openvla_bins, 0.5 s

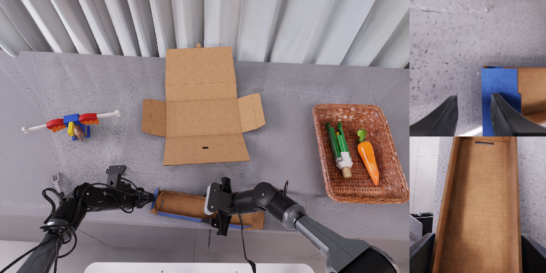R 5 210 831, -67 30 68, 11 -86 49, 70. L -170 178 832, 52 16 84, 85 -12 -51, 28. Camera 854, 0 -49 -87

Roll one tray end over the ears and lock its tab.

128 128 128 128 128 128 173 145 132 129 129 129 129 74
